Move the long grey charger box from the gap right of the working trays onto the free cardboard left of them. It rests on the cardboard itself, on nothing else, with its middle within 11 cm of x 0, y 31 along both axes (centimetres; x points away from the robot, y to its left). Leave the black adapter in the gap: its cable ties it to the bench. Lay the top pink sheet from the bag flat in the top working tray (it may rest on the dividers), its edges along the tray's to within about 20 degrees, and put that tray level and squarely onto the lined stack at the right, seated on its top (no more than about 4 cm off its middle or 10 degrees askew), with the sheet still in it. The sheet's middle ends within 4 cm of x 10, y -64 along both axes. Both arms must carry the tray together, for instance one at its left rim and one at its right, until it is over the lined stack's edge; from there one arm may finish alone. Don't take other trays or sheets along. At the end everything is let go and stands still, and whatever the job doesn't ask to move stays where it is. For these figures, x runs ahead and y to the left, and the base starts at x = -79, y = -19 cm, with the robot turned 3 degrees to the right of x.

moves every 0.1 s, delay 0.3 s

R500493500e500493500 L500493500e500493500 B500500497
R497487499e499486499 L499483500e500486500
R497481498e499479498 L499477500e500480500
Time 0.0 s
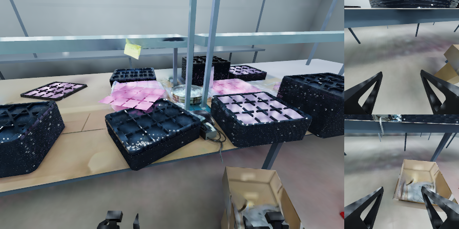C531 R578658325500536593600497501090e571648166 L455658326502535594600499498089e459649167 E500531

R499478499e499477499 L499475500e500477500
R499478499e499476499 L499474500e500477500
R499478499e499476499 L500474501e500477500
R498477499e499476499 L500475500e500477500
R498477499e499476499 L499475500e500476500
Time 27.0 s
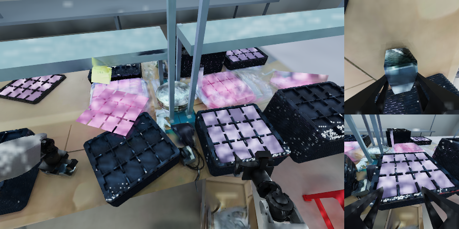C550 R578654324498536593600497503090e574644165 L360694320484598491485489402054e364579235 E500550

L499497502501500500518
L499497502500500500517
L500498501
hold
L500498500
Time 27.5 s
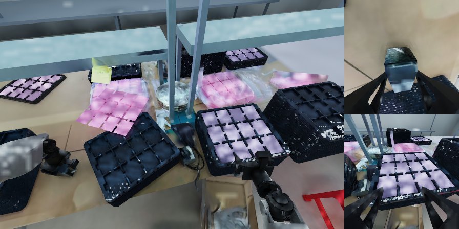C550 R578654324498536593600497503090e574644165 L360695321484598492485490402069e364580236 E500550

R500498500 L500498500
L499498500
L499498500
L500498500
R500498500 L500498500
R500498500 L500498500
R500498500 L500498500
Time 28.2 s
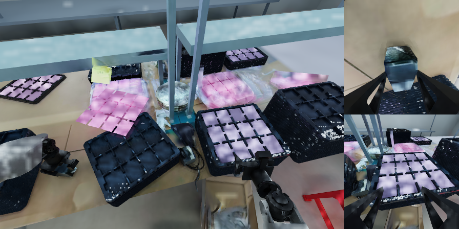C550 R578654324498536593600497503090e574644165 L359695321484598492485490402070e364580236 E500550

L500498500
L501498500
L500498500
L500498500
L501498500
L501498500
R500498500 L501498500
L500492500
L501486500
L500473502
L499463502
L498459506505493495489
L499460508508487490489
L498463509510482487477
L496465509510480487485
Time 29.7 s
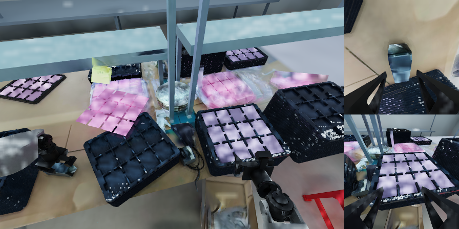C550 R578654324498536593600497503090e574644165 L361685322485599492486490402068e362575233 E500550

L498470508509482487481
R500498500 L499474508508485489490
R500498500 L499482505506489492489
L499487503504492495500
R500498500 L500494500502496498500
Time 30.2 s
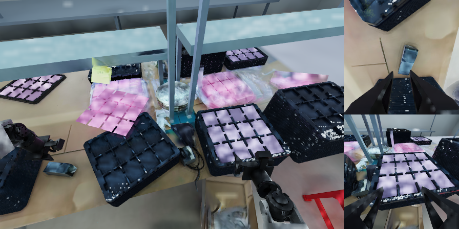C550 R578654324498536593600497503090e574644165 L361669327507599507515506401035e359568226 E500550

L501497499
hold
R500498500
R500498500
hold
